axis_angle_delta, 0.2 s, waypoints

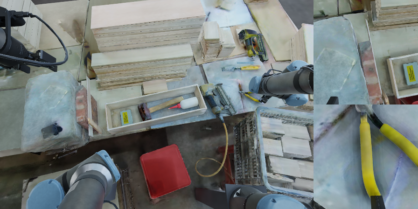R 550 -574 38, 0 0 -100, 77 -64 0, 1. L 387 418 500, 26 2 -96, 10 -99 0, 87. Camera 72 4 938, 42 5 -90, 6 -100 -3

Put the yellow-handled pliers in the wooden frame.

right position: 0.1 0.0 1.1; rotation: -0.21 -0.16 0.96 0.4; gripper: 4.1
left position: 0.0 0.0 0.0; rotation: -0.06 -0.66 -0.74 0.1; gripper: 8.8
